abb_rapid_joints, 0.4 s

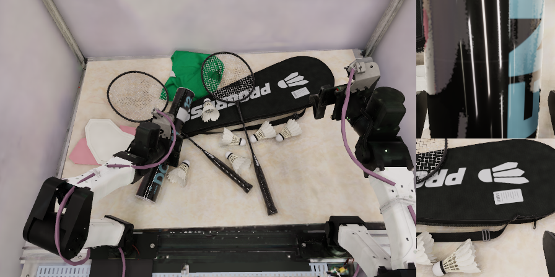R joints -2 50 50 -12 -14 -5, 331 -274 299, 95 23 -23, 24 -97 2, 87. L joints -22 75 29 2 -3 -2, 299 197 48, 68 -22 -70, -31 -95 0, 87. Camera -158 20 953, 48 3 -88, 0 -100 -4
T_ROB_R: MoveAbsJ [-1.7,50.5,50.5,-11.9,-14.5,-4.7], vmax, fine, tool0;
T_ROB_R: g_MoveTo 86.8;
T_ROB_L: MoveAbsJ [-21.5,75.0,29.4,2.2,-2.5,-2.2], vmax, fine, tool0;
T_ROB_L: g_MoveTo 86.8;

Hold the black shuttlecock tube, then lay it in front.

T_ROB_L: MoveAbsJ [-21.5,75.0,29.4,2.5,-2.5,-2.2], vmax, fine, tool0;
T_ROB_L: g_MoveTo 83.2;
